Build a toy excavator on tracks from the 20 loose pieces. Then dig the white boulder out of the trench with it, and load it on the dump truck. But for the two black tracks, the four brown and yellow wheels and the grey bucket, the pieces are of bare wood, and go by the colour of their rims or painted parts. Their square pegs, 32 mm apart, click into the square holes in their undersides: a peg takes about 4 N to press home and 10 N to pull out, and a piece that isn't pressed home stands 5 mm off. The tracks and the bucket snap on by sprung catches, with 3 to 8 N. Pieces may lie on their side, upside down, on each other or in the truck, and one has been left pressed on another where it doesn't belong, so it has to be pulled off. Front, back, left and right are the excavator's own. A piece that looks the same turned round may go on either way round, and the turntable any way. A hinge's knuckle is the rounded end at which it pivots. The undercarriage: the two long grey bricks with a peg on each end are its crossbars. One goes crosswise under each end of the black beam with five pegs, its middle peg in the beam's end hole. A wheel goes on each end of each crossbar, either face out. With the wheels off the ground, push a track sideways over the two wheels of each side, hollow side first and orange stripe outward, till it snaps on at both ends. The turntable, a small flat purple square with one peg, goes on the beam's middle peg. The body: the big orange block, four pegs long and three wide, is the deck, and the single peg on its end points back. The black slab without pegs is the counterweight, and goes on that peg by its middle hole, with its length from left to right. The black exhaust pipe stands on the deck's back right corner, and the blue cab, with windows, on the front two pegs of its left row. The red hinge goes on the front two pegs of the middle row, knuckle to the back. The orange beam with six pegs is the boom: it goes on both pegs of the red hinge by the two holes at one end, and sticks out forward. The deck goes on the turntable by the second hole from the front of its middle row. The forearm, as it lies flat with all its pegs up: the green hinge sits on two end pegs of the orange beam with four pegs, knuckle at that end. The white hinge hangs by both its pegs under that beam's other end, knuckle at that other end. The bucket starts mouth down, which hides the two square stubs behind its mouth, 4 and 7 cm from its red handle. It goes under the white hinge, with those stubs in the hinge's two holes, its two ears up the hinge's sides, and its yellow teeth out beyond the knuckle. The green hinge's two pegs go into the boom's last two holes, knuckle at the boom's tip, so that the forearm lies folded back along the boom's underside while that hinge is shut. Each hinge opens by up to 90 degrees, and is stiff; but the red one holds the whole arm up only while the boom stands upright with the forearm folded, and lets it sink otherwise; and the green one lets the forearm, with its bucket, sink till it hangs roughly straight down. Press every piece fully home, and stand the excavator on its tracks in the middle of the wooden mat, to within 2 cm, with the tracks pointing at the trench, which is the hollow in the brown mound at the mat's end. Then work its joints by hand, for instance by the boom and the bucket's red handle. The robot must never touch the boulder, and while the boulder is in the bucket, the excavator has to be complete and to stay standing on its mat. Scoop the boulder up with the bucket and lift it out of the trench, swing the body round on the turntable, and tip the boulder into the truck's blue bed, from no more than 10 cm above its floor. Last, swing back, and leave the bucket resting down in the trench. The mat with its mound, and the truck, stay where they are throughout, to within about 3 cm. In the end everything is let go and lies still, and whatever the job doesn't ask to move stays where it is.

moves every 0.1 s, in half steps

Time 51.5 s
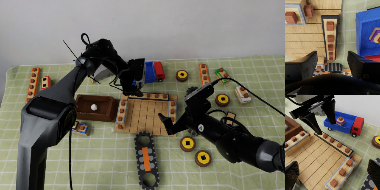C557 R517648333451551570582500557100 L492665363550586496512498599058

R495492503
R495494503
R496496502
hold
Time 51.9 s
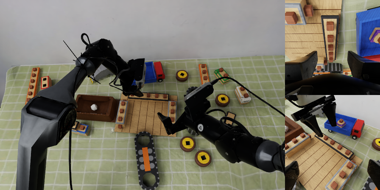C557 R517647333450550571581500558100 L492665363550586496512498599058

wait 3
L505514497
L510526498
L516540497
L520546500
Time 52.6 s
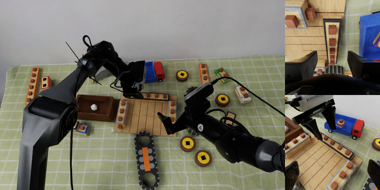C557 R517647333450550571581500558100 L492668361550587493512501599058

L523544502502500499500
L521530508
L520524510505498497500
L520518515507496497500
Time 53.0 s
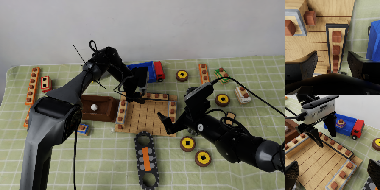C557 R517647333450550571581500558100 L494674360548587490513504599058

L522516514507496497500
L522514514507498497500
L518510514507498497500
L518508514509498496500
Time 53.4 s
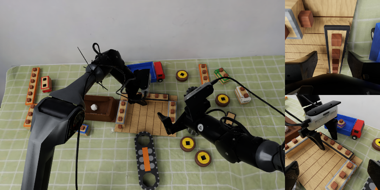C557 R517647333450550571581500558100 L495677360548587490513504599058

L518508516509496496500
L520510515509496496500
L517510512507496497500
L514506511507498497500
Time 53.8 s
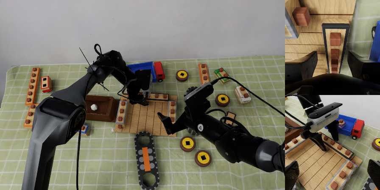C557 R517647333450550571581500558100 L496677360549587491513503599058

L510504511505498497500
L510502511505498497500
L510502511507496497500
L510500513507498497500
